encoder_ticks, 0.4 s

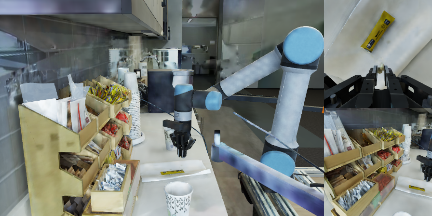R joints -202 -95 129 -124 -90 -73, 409 -22 68, 0 0 -100, 78 -63 0, 13. Camera 432 1108 542, 6 -97 -23, -100 -6 0
-253,965,3518,636,1025,1216,13

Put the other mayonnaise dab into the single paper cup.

-147,927,3456,735,1025,1322,13
